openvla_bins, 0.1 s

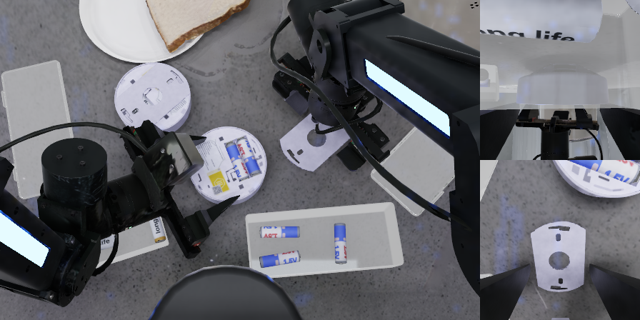R 107 -38 753, 1 31 95, -64 -73 24, 73. L -32 14 701, 79 -29 54, -49 -83 27, 82. Camera 719, 0 -30 -95

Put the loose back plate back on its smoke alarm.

128 128 128 128 128 128 225 128 128 128 128 128 128 252
